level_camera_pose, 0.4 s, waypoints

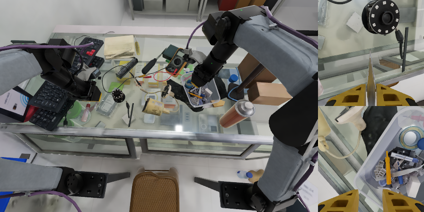R 142 450 308, -27 96 -6, 65 23 72, 21. L -254 475 253, 29 96 3, 95 -29 -14, 6. Camera 585, -2 91 42, 100 2 0
R535612327473596494565523572021 L437619313529596503595471486006

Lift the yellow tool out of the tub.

R542621325500600490560508579022 L429626312509600496599490492002
